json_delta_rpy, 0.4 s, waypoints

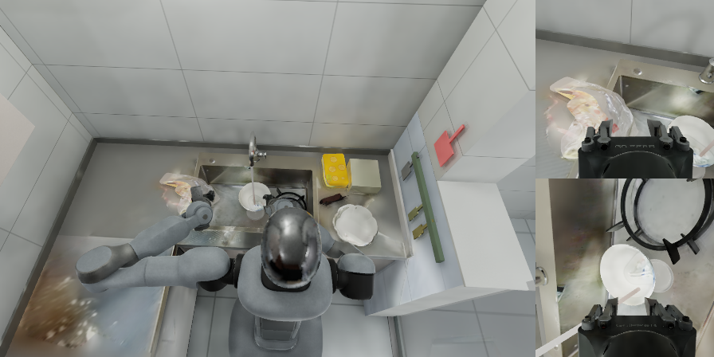R 452 95 223, 49 30 -82, -83 -11 -54, 40. L 411 371 384, 68 18 -71, 26 -97 0, 54. Camera -199 40 1590, 50 3 -86, 5 -100 0

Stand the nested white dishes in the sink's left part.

{"right": {"position": {"x": -16.7, "y": -135.0, "z": 51.4}, "rotation": {"roll": 3.8, "pitch": -3.0, "yaw": -5.1}}, "left": {"grip": 0.54}}
